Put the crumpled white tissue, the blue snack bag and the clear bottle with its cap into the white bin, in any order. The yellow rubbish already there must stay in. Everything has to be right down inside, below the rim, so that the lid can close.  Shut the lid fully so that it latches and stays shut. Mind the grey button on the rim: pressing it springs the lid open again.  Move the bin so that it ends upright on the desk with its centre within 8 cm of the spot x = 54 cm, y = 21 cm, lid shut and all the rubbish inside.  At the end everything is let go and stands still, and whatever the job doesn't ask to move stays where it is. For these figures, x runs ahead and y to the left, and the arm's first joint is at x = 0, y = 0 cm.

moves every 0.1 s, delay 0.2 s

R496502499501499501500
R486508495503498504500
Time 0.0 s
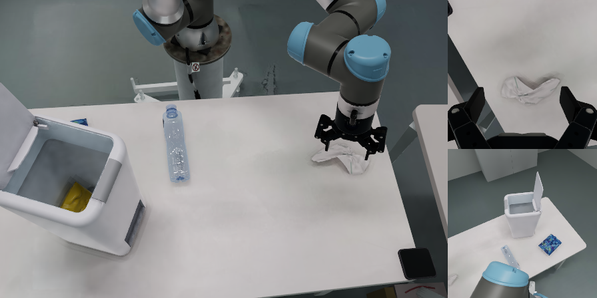C563 R577704348515598484591480464088

R470516490506496508500
R454523485509493511500
R438529484513491513500
R426532486517489514500
R416532490521488514500
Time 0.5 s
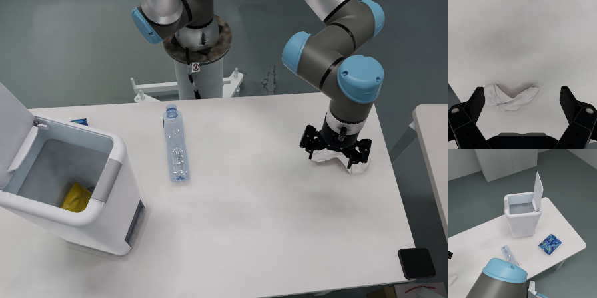C563 R564711344505600494595493469088

R409529496525487512500
R405526502528487509500
R404521509530487505500
R407515515531489501500
R411509519532490498500
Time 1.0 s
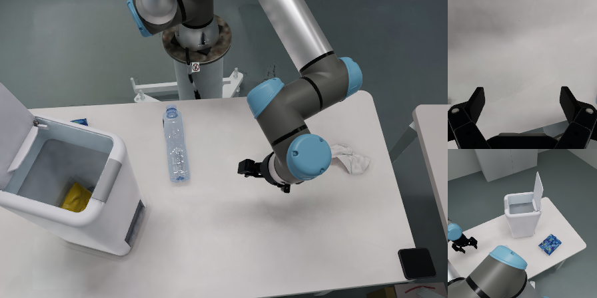C563 R529723342485596525598518489088

R419504522531492495500
R428500523528494492500
R439496522524496491500
R452495519520498491500
R465495514516499493500
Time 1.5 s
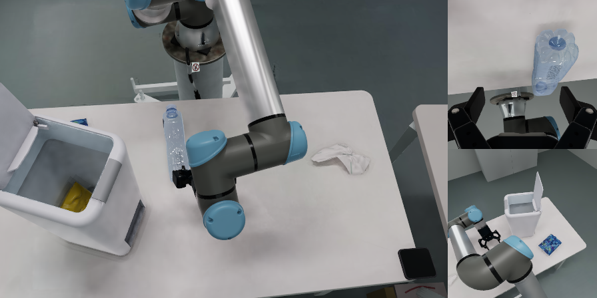C563 R486727352482571568598512514088

R478497509510500495500
R491499503504500498500
R498500501
hold
hold
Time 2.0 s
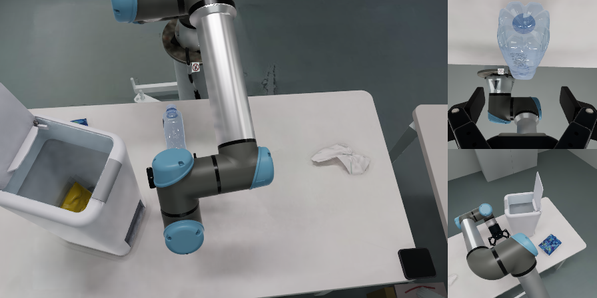C563 R474726357487559580599500516088

hold
R499518504
R497552513
R496565518
R497542513
R499512505
hold
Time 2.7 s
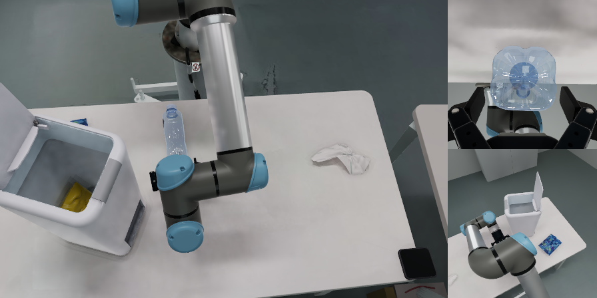C563 R473740361486559580599500516088

hold
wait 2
R499499500500500500460
R500499500500500500460
R500499500500500500460
R500499499500500500460
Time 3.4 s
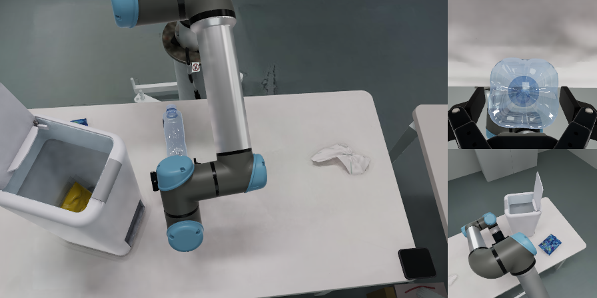C563 R473743362486559580599500516079

R500498499500500500460
R500496499500500500460
R500493500500500500460
R500490500
R500493500
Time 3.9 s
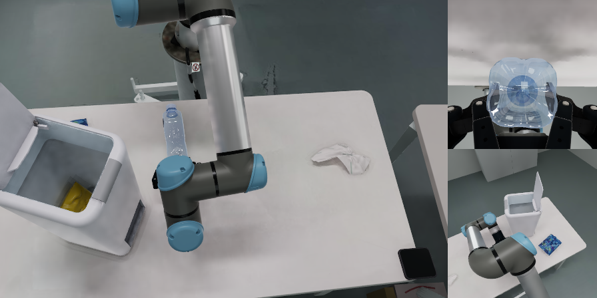C563 R473742362486558580599500517058

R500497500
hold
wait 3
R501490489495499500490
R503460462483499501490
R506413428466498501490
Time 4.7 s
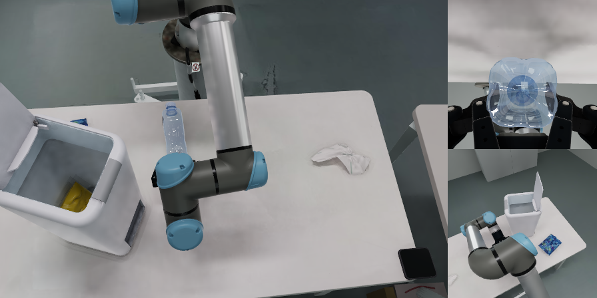C563 R473740362486559580599500517058

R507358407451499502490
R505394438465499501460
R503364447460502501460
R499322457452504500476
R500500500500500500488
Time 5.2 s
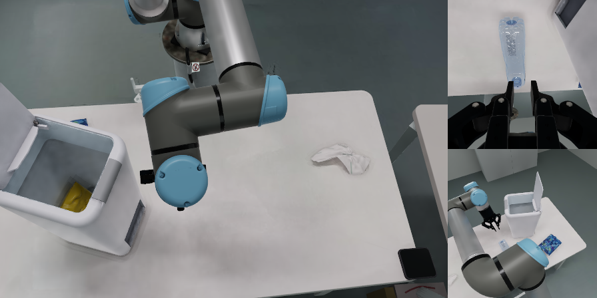C563 R475699334484590541598511515023

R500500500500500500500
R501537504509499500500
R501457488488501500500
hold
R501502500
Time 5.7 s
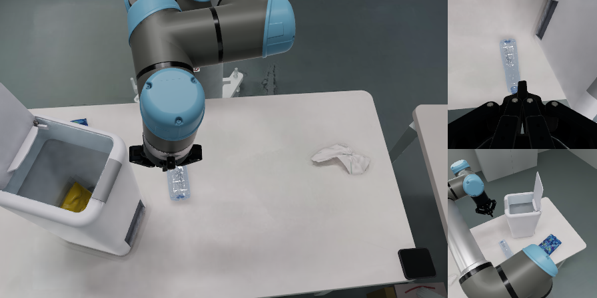C563 R475671325484598515598514510000

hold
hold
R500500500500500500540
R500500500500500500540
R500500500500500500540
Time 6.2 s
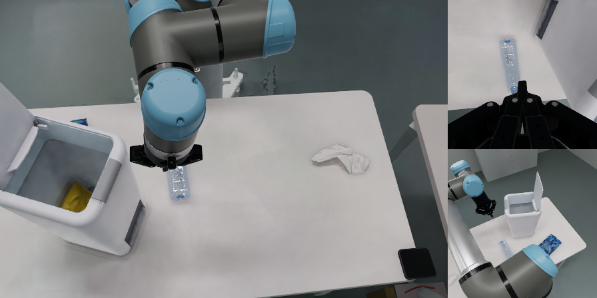C563 R475671325484598515598515509000

R500500500500500500540
R500500500500500500540
R500500500500500500540
R500500500500500500534
R500500500500500500521
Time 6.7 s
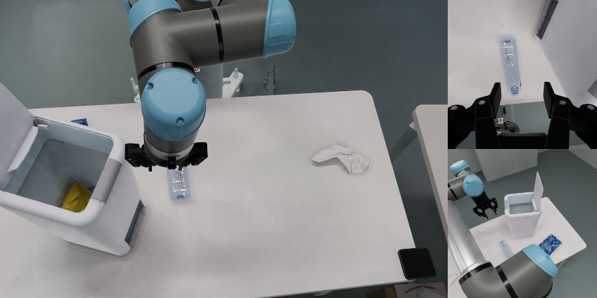C563 R475671325484598515598515509054

R500500500500500500508
hold
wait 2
R501515502505500501500
R504551508517501503500
R507595520533502506500
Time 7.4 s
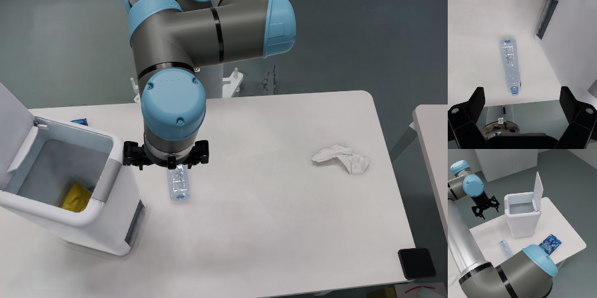C563 R475672325484597516598515510088

R508620533544503509500
R506618543547504511500
R504596543541503510500
R502562532528502507500
R501527515512501503500
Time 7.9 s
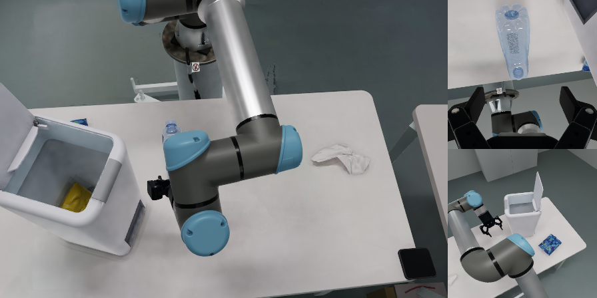C563 R477715338475571566597519515088

R501507503503501501500
hold
hold
hold
hold
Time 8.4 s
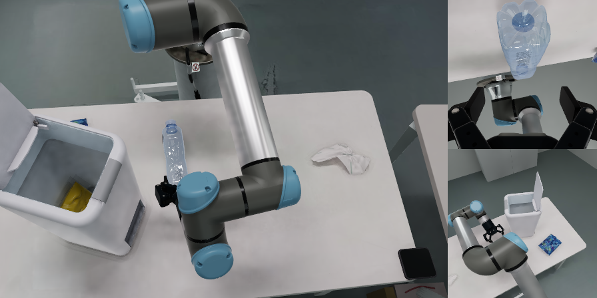C563 R478725344474558577596521517088

R495520504
R486555514
R482567520
R488542514
R496512505
hold
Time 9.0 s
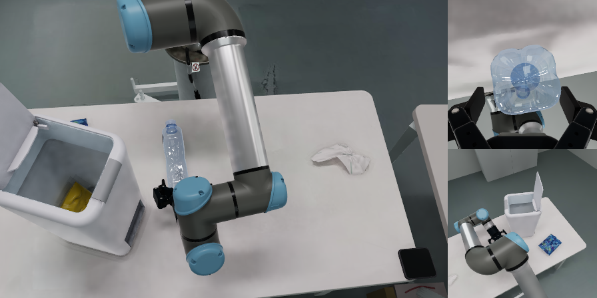C563 R474742348474557578596521517088

hold
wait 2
R499500500500500500460
R499500500500500500460
R500499500500500500460
R500499500500500500460
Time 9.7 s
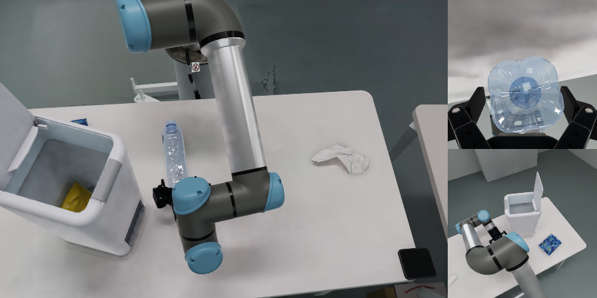C563 R473744349474557578596521517087

R500498500500500500460
R500496500500500500460
R500492499500500500460
R501489499
R501492499
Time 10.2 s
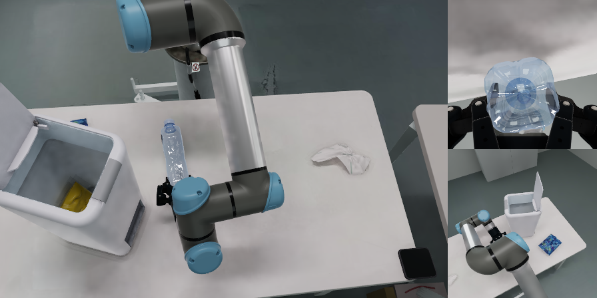C563 R473744349474557578596521517059

R500496500
R500498499
R500498499
hold
hold
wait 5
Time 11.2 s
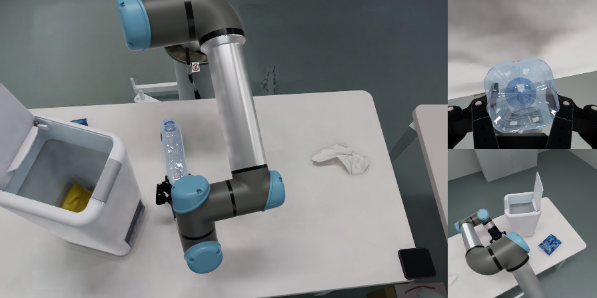C563 R473741349474557578596521517059

R501489491495501500490
R502458466483503498490
R502409436466506497490
R499355418452509495490
R498392446466506496490
R493363455461508495490
R487322468453510494490
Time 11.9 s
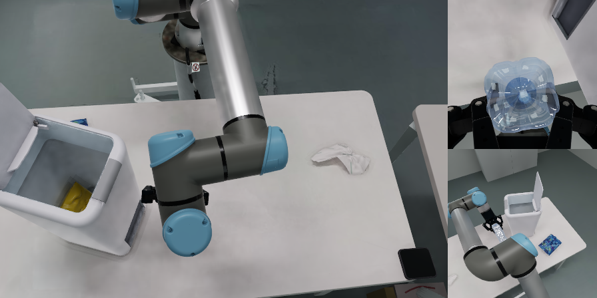C563 R474712330480582553598521503059

R488342475459509495490
R484344500462508494490
R481337518462509493490
R484357519467508494490
R487396526476506496490
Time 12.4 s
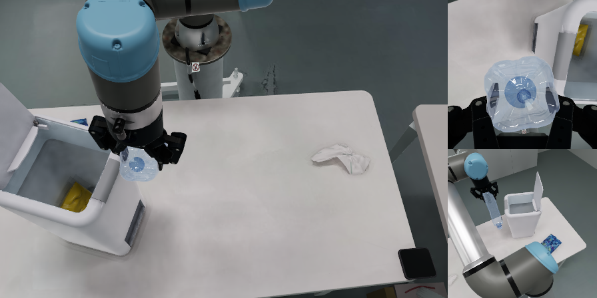C563 R469648316491600499598509482058

R491433521484504497490
R493444518487503498490
R498489504
R501501499
R501502498
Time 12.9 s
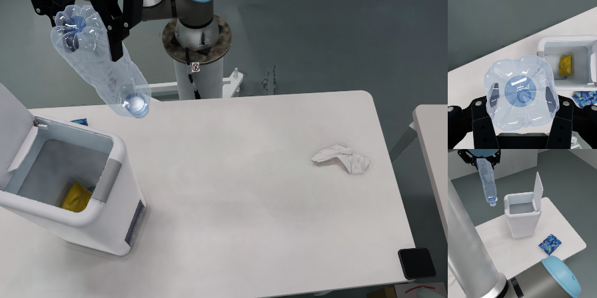C563 R462594327496590458596491472058

R501502498
R501503498
R501502498
hold
hold
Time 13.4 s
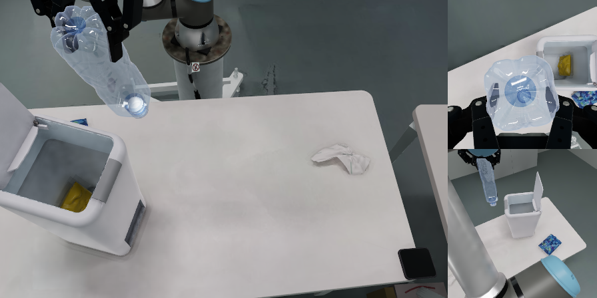C563 R462594326495591458596492472058

hold
hold
R477518494502507496490
R421558486505525490490
R368595488508541484490
R401570496506530489490
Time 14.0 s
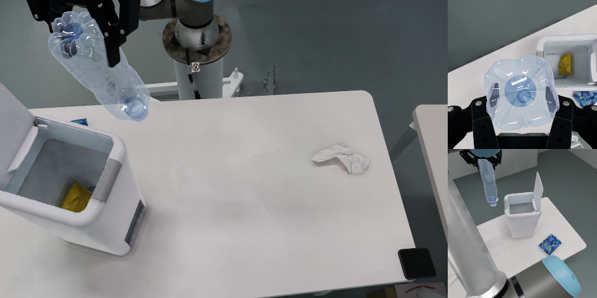C563 R457598325496591460593489466058

R433547505504520492490
R475519503501508497490
R479515503501506497490
hold
hold
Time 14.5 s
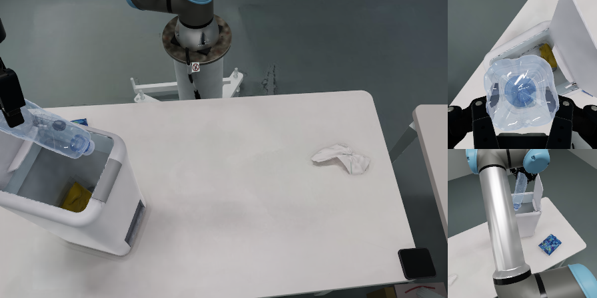C563 R422624324496595468572481433058

hold
hold
R499506497
R499522491501502501490
R499546483502503501490
R500569478504504500490
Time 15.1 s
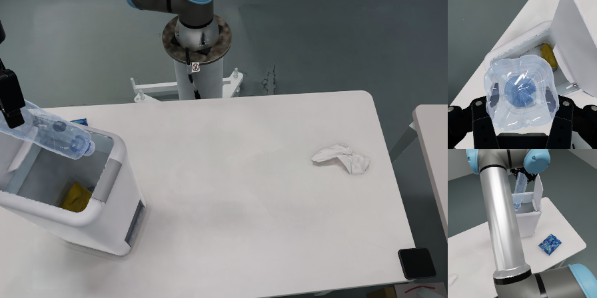C563 R421626323496595468572481433058

R502586479504505500490
R503600483505506500490
R505607491504506501490
R506605500504505501490
R507600509504505501490
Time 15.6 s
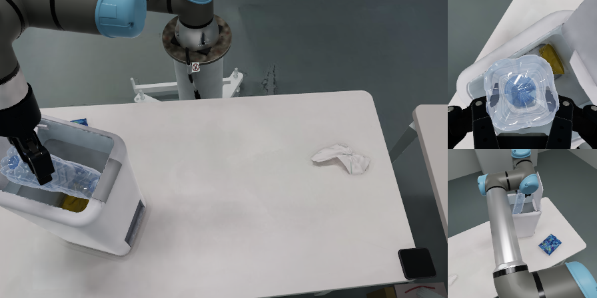C563 R421657315493596474567485427058

R507585514504504501490
R506567515503504501490
R504541511502502501490
R502518505
R501504500
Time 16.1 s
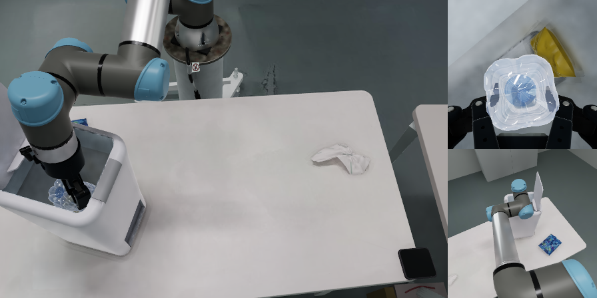C563 R424701319490598481561491421058

hold
hold
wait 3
R501500500500500500529
R500500500500500500529
R500499500500500500529
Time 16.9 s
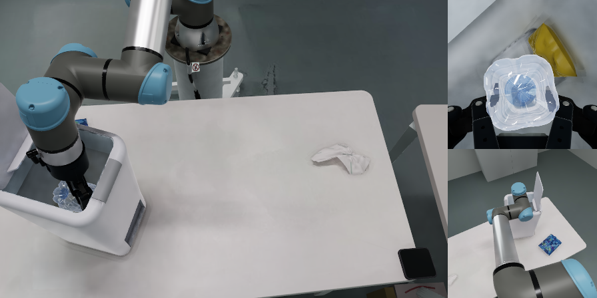C563 R424704320489598481561491421058

R500498500500500499522
R500499500500500499509
hold
hold
hold
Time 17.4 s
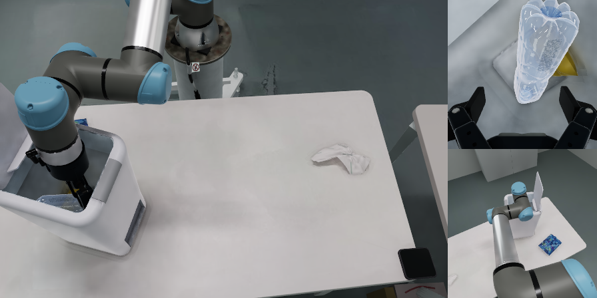C563 R425703320490598481561491421087

hold
hold
hold
R503472502497499500500
R511409508490496499500
R519353519483494498500
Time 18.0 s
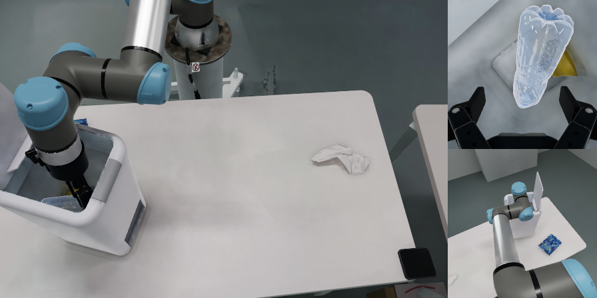C563 R424703320490598481561491421087

R515390516487495498500
R511427517491496499500
R505472508497498500500
R504477506
R501498499
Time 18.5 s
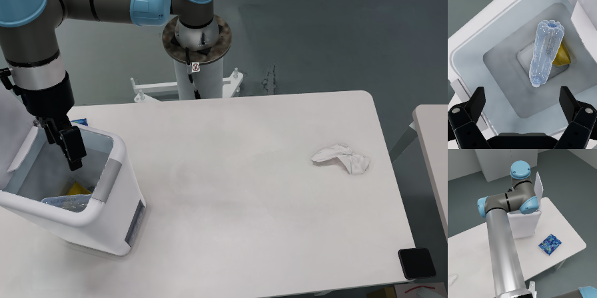C563 R430661326494593464566477428087

hold
hold
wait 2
R493503523501500498500
R479510574503501493500
R472518619504502488500
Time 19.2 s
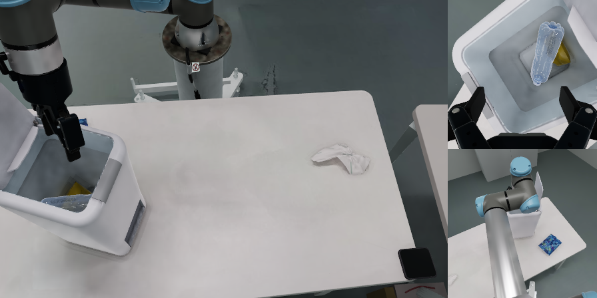C563 R430658327494593464566476429087

R479517610502502489500
R492510558501501494500
R498503516
hold
hold
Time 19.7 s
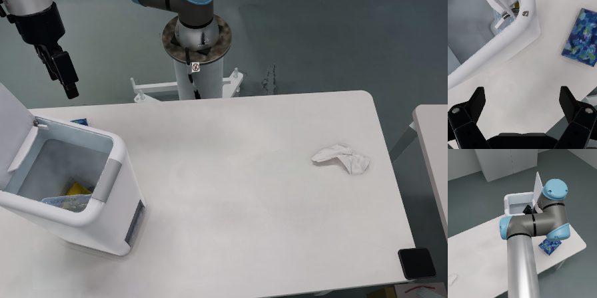C563 R422664363506594467561471426087

hold
R494508501499501499500
R477530504498502495500
R455559511497505489500
R436584525494507485500
R428596542491510483500
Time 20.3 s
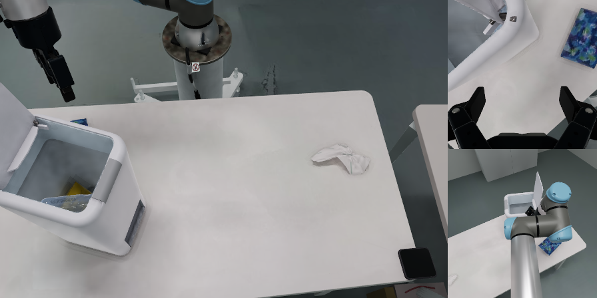C563 R420668364507594466560469426087

R429598559487511483500
R438589571485512485500
R453574573484511488500
R470554564486510492500
R484533543491506495500
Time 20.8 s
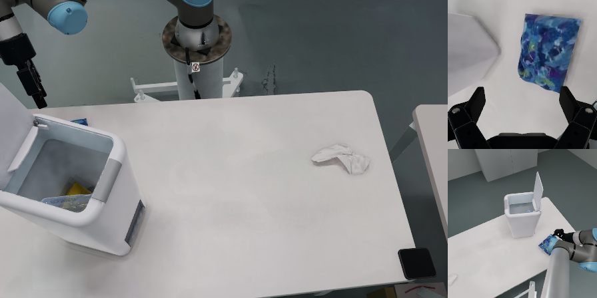C563 R387712388524581447535442427087

R494514520496503498500
R499504505
R500501500
hold
hold
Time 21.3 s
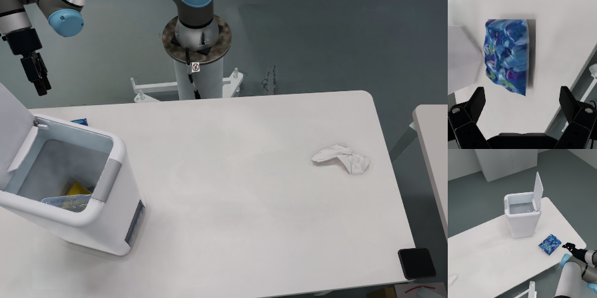C563 R381723402524573437526432431087

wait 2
R502505492
R506519473
R514535450
R523546438
R528543442
R523531460
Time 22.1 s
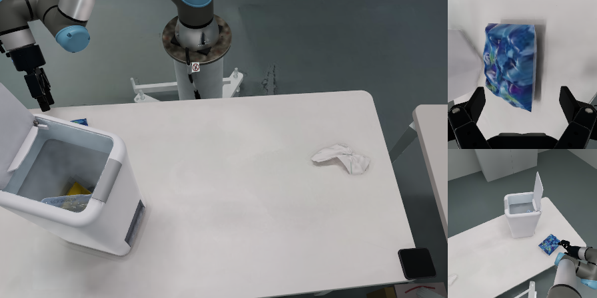C563 R384731390524573436526432432087

R512515482
R503505496
hold
hold
hold
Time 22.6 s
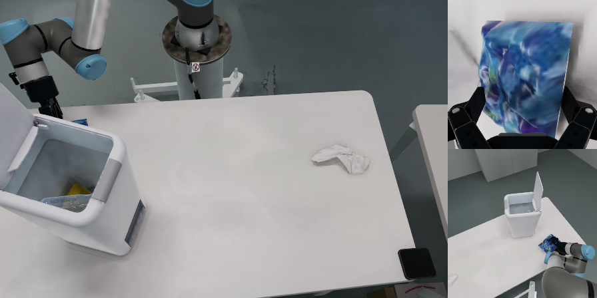C563 R391741377524573436526432431087

hold
R501500500500500500460
R501500500500500500460
R500499500500500500460
R500499500500500500460
R500497500500500500460
R500496500500500500460
